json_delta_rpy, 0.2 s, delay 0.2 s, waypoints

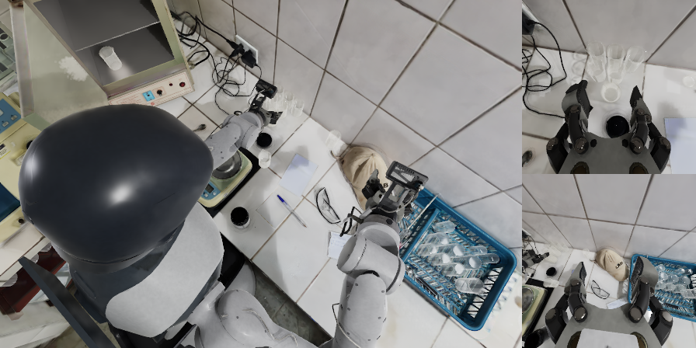R 488 -309 378, 91 19 -38, 21 -98 0, 83. L 576 144 111, 80 15 -58, 19 -98 0, 70. Camera 123 -211 1016, 24 22 -94, 67 -74 0

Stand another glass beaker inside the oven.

{"right": {"position": {"x": 0.5, "y": -0.1, "z": 0.3}, "rotation": {"roll": 0.0, "pitch": 0.1, "yaw": 0.0}, "grip": 0.68}, "left": {"position": {"x": 3.5, "y": -2.9, "z": -8.0}, "rotation": {"roll": 0.1, "pitch": 0.0, "yaw": -0.5}}}
